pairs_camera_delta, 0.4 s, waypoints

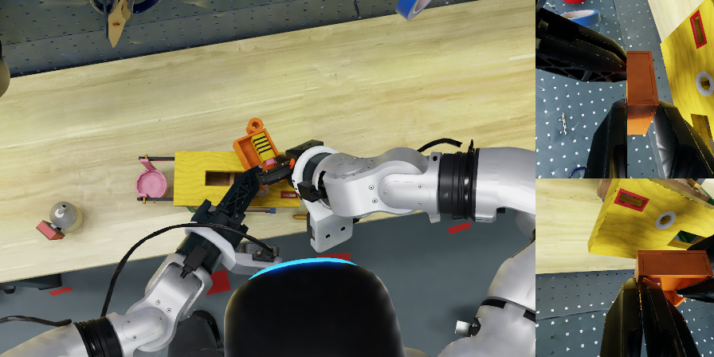R 18 -21 880, -40 -17 90, -87 38 -32, 3. L -17 -2 879, 53 -76 37, -20 31 93, 18. Camera 1029, 0 -17 -99

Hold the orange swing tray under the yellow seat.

R: position x=-1 y=+1 z=+0 rotation rx=+0.0 ry=+0.0 rz=+0.1 grip=+13 | L: position x=-1 y=+0 z=+0 rotation rx=+0.0 ry=+0.2 rz=-0.1 grip=-18
